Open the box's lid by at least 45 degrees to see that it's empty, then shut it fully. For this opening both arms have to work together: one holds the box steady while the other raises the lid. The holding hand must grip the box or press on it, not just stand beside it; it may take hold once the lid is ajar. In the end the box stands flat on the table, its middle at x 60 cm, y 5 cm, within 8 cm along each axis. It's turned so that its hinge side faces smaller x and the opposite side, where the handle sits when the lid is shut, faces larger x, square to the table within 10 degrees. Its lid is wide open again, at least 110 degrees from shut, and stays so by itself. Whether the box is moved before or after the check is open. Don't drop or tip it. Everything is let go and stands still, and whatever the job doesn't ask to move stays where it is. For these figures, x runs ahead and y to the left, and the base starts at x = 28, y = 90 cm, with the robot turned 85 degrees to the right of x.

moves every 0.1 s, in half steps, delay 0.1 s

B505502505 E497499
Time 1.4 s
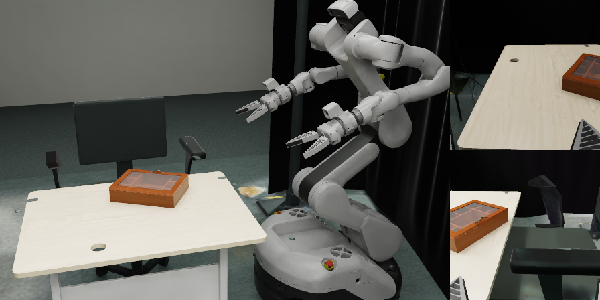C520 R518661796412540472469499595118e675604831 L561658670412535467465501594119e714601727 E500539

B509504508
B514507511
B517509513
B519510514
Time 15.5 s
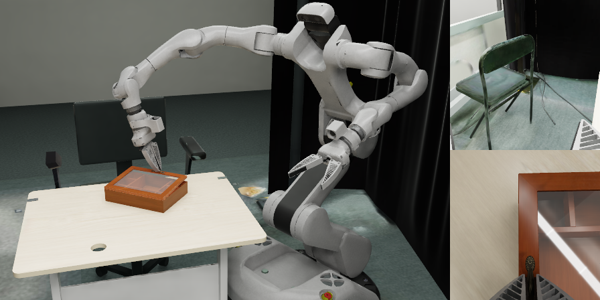C520 R434693714531595491455507411006e469579761 L560658602429535439435501576119e683601708 E500539

R502494442502540501494
R505494441500540503494
R507496445500540503494
R505496444500540500494
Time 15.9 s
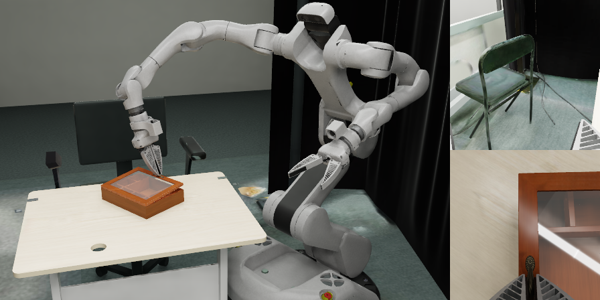C520 R435692703527595483431507428006e469572762 L559658602429535439435501576119e684600707 E500539

R505496447500542500494
R507498448502542501494
R507498448500540500494
R507498448500540500494e500498503
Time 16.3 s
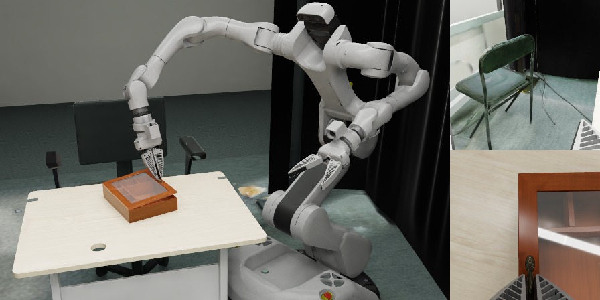C520 R437692691521595475413507451006e469568763 L560658602429535439435501576119e684600707 E500539

R508498450502540501494
R512502455503540500494
R512502455503540500494 L489506504
R511502452502538501494 L478512508500504500500
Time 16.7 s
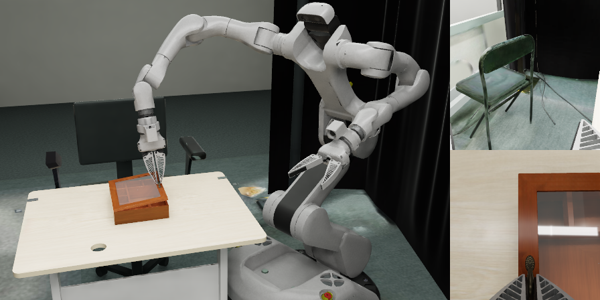C520 R438691680513594470403507478006e469567762 L559658602429535438435501576119e684601707 E500539

R512504455503538500494 L456522515500508500490e499538467
R512504455501538498494 L442528522500510500490
R512506461503534500494e496522486 L437530523500512500485
R513508466503532500494e496524486 L435532521500512500491
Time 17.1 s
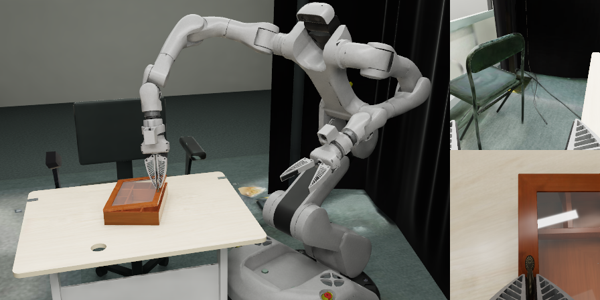C520 R439691668504594467400506506006e468568758 L551662605426535442438500579106e683608702 E500539

R514512480504526498494 L446526518499510502500
R513510482504524498494 L445524516499508502490
R511506468503528500494 L438526521499510502490
R509506474502524501494 L447524516500508500495
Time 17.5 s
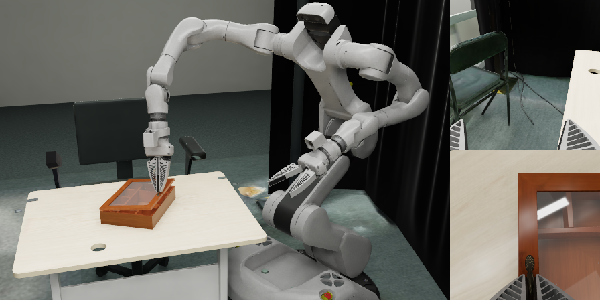C520 R441691661498594467404507527006e467571755 L540668610422534447444500583090e680618696 E500539

R509506474502522501494 L447526516500510500491
R510504466501528498494 L439528520500510500491
R510504466500524500494 L445526519500510500495
R507506467502524501494 L445524516499510502491
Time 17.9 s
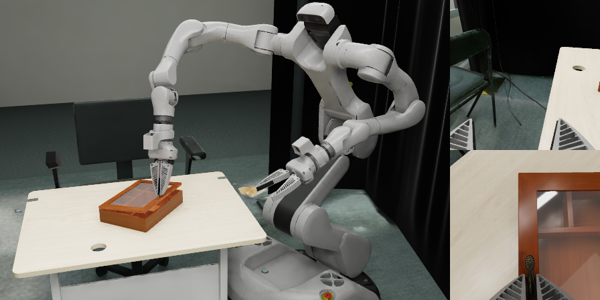C520 R442691655492595469411507545006e467573751 L529674613419534452449499586078e675626690 E500539

R511504462500528500494 L438528521499510502490
R511502465500522500494e501522480 L445522519499510502495
R509504468500522500494e502524478 L445520516499510502491
R511508465501528498494 L437526523500510500490
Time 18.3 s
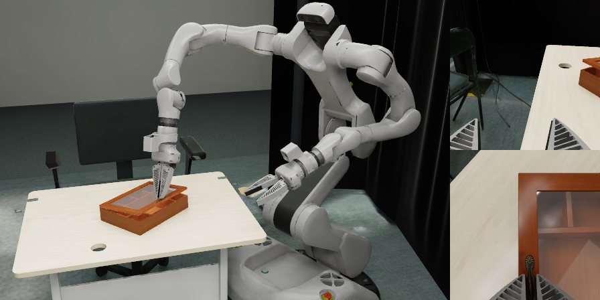C520 R443691647486594470421507560006e467576747 L519679617416533458455499589065e669633685 E500539

R509506468502526501494 L445522519500508500495
R508502465500524500494 L446524518499510502491
R511500462498528499494 L438528521500512503490
R508500465498524499494 L443522518500510503495
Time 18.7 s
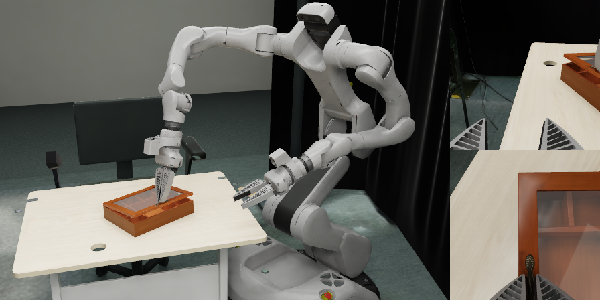C520 R444691640481595474434507575006e468578741 L508685621413533463460498592050e662639681 E500539

R510498466498524499494 L443520518499508502491
R510496464497528497494 L440522522499510502491
R508496465496524499494 L443520518499510502495
R507496470496522499494 L452514514499508502493
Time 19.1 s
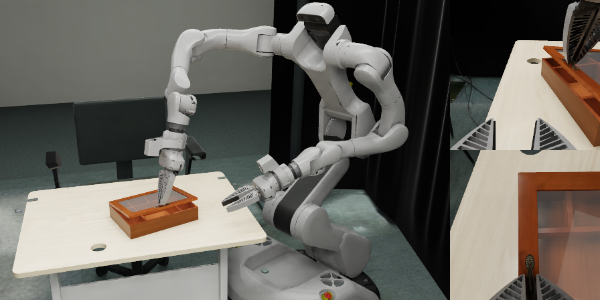C520 R446690633477594476450510586006e469581736 L497691625411533469466498594038e655644676 E500539

R509494474494522498494 L457512514499506502492
R511494475494518498494 L464510512502506501500
R508496481497514497494 L470506511
R507498488498508499494 L479502509499504502500
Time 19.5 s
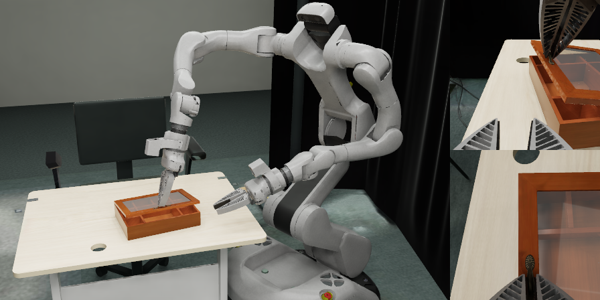C520 R446689628475594476463514592006e469582733 L490694627410532472470498595030e650647673 E500539

R505494491496508499494 L484504507
R505490491494508498494 L485502506
R506490492494508498494 L486502507500502500500
R505492494494508498494 L488500505
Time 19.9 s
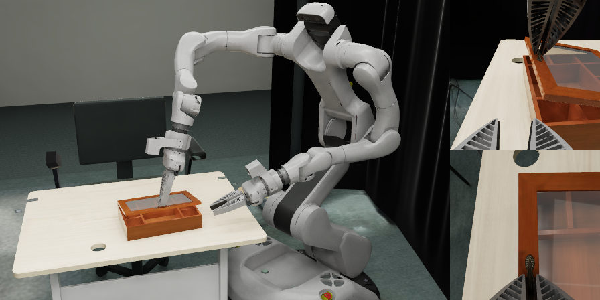C520 R447687626475593475469517593006e469583733 L488695629409532473471498596030e648648672 E500539

R505492494494508498494 L488500505500504500500
R505492494494506498494 L488502505
R506492492494506498494 L489504507
R505494494 L492504506
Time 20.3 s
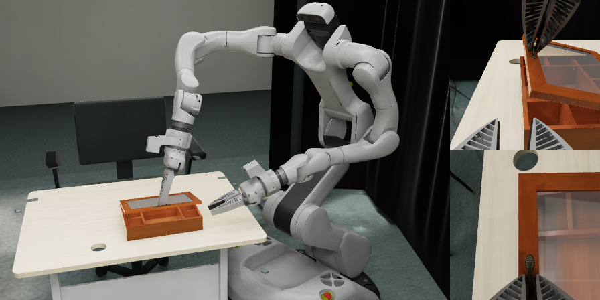C520 R447685625474593472474521594006e469583734 L486696629409532475472498596030e646648671 E500539

R505498497 L493500505
R504500498 L496498502
R504500498 L496496502
R504500498 L497496503
R504500498 L497498503
R504500498
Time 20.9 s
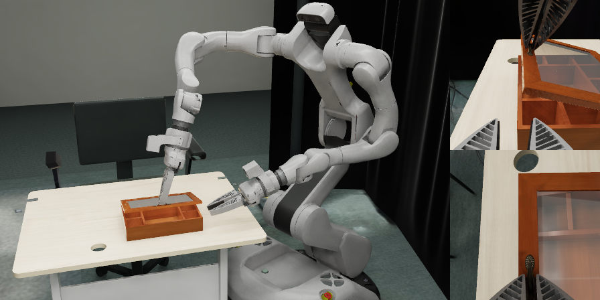C520 R447685625474592472475522594006e469583735 L485696629409532475473498596030e646649671 E500539

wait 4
R501502498 L490502499
R503504500 L480504499502498501500
L471508494
L468506489
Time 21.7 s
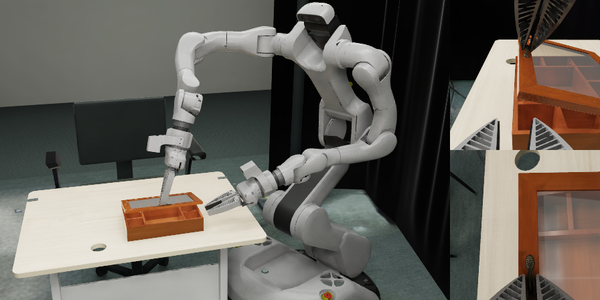C520 R448685624474592471475522594006e469583734 L483697630409532475473497596030e643649671 E500539

L465504486
L463508485
L463516485
L463520485
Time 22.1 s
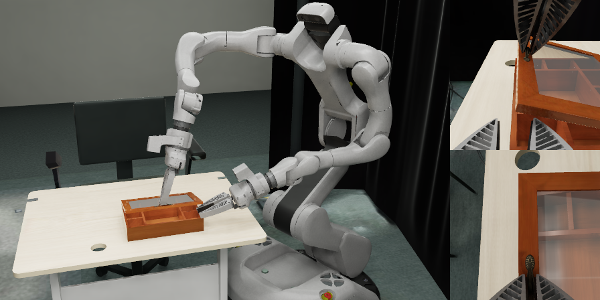C520 R448685624475592471475522594006e469583734 L476698628409532475472497596030e637651669 E500539

L471514488
L476510491
L488506493499500502471
L495500496499500502471
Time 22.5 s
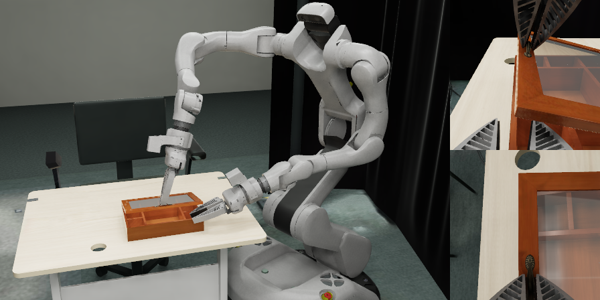C520 R448685624475592471475522594006e469583734 L471702626409532475472497596021e631652666 E500539

L500498497500500500489
L500498500500500500494
L500498500500500500494
L498500499500500500494
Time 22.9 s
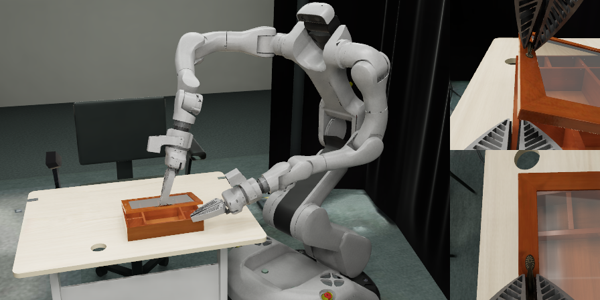C520 R448685624475592471475522594006e469583735 L470702626409532475472497596007e631652666 E500539

R497486503493500496494 L500500500
R497474510484500494494 L500500500
R495458519475500492494
R492448525468500491494
